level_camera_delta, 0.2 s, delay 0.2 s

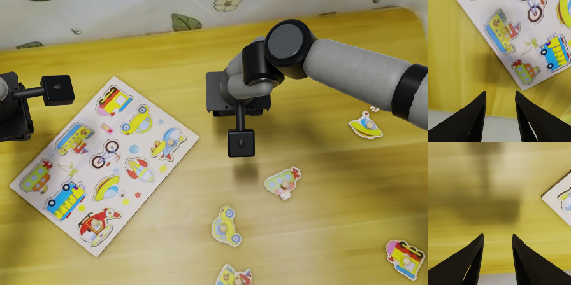R 37 801 333, -1 100 8, -100 -1 -4, 35. L -318 757 279, -1 100 1, 30 1 -96, 35. Camera 869, 0 95 32, 100 0 0

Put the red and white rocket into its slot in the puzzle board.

R557496525504499499501 L501503499500501499501
